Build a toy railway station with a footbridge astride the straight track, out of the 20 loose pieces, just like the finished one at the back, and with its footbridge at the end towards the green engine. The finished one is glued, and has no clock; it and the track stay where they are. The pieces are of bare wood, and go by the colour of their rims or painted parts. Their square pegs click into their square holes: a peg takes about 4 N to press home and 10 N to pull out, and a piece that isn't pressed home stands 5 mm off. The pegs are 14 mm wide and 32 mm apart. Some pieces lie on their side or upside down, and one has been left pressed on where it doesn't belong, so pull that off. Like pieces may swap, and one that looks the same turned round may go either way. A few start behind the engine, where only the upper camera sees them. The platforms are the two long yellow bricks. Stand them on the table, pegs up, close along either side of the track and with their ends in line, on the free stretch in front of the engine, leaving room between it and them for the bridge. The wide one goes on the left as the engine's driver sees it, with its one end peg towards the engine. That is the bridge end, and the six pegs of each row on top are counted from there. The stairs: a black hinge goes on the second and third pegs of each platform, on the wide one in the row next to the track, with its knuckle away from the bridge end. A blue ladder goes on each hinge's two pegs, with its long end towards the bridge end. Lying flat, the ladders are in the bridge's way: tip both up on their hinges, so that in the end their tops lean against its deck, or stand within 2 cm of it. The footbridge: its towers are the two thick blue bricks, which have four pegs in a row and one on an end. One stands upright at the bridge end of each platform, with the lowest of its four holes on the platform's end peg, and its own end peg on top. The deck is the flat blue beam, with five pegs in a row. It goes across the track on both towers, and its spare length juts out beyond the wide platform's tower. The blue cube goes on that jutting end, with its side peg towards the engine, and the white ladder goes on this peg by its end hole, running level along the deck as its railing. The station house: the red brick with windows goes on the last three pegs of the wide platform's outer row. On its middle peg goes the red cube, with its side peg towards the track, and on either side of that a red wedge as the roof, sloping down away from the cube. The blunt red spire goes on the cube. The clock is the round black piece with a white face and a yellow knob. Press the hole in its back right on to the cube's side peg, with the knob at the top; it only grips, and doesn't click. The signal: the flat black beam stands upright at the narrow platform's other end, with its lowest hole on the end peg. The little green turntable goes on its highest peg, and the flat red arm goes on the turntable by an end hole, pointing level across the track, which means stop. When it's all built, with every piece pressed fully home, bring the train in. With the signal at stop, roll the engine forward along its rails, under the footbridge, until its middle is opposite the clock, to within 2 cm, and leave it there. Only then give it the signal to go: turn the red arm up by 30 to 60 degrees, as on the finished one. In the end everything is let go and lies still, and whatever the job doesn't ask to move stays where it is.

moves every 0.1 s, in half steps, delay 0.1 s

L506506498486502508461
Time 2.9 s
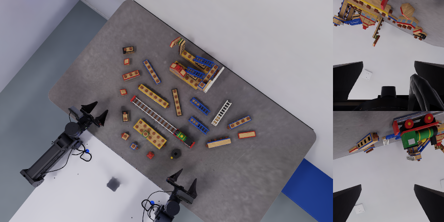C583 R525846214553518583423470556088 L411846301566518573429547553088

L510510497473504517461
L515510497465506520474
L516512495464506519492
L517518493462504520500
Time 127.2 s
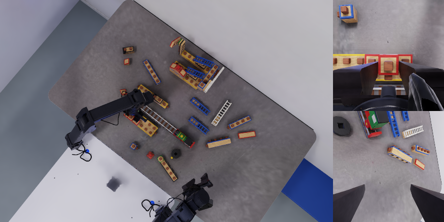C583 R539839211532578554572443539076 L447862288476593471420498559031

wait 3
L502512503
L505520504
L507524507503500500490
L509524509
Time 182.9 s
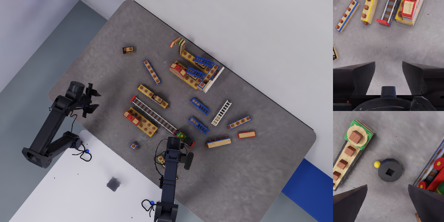C583 R511868236515599496531500595068 L410841304545588516476530408045

L501494504
L501494504
L501494504
L502496503
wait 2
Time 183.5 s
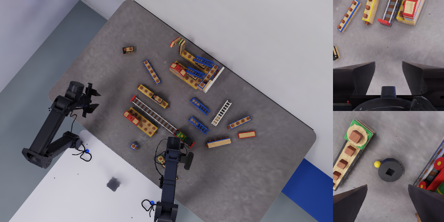C583 R511868236515599495531500595068 L410840304546587518476531408045

hold
hold
R498520504499496498500
R496536508496492498500
R495540511496490498500
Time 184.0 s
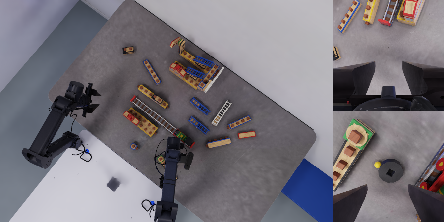C583 R511871235516599494531501595068 L410840304546587518476531408045

R497532512499490498500
R497520510500492497500
R500518507
R501516504
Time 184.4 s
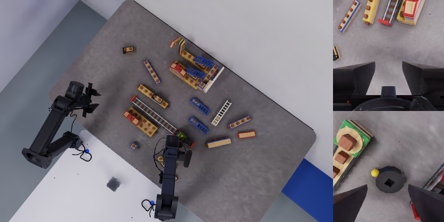C583 R510876237517598493527502596068 L410840304546587518476532408045

R502518503
R502516503
R502516503
R502516503
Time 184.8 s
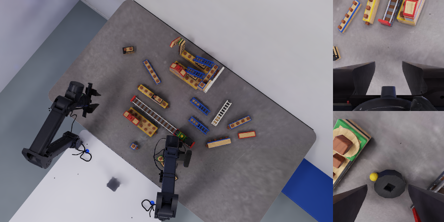C583 R510879237517598493526502596068 L410840304546587518476532408045

R502510503
R501504504501498502460
R501500504501498502460
R500500503501498502460
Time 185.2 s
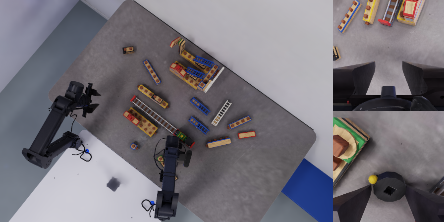C583 R511881237517598493526502596052 L410840304546587518476532408045

R500500503500498500460
R500500503500498500460
R500500503500500500460
hold
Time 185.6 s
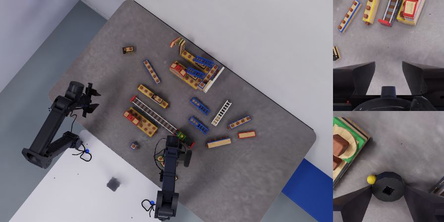C583 R511881237517598493526503597050 L410840304546587518476532408045

hold
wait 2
R498478504504502502490 L516494488512506496523
R495458504504504502490 L534490475523512494523
R487446509510514510490 L549482469529514489513
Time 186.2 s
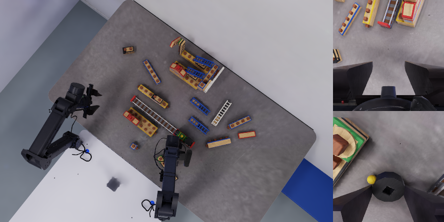C583 R511879237517598494526502597050 L412840302548585520473536410060

R478450514517522517490 L555480470531512485500
R471456518521526522490 L558478468530512480500
R472460523520528525490 L560476467529512479500
R481474514513520518490 L540480483518506484500
